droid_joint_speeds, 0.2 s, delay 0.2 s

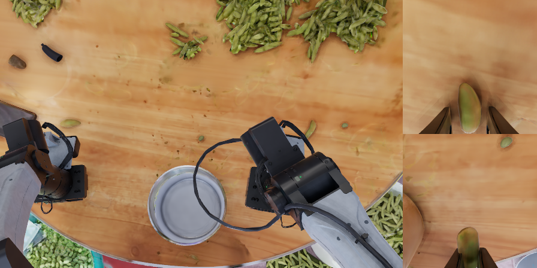R joints 30 97 75 -62 -3 39, 276 -48 118, 6 9 -99, -14 -98 -10, 12. L joints 24 108 64 -46 0 18, 293 352 13, 0 0 -100, 11 -99 0, 27. Camera 192 28 836, 26 6 -96, 2 -100 -6

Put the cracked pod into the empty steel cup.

[0.33, 0.23, 0.36, -0.02, 0.01, 0.09, 0.92, 0.00, 0.00, 0.00, 0.00, 0.00, 0.00, 0.72]
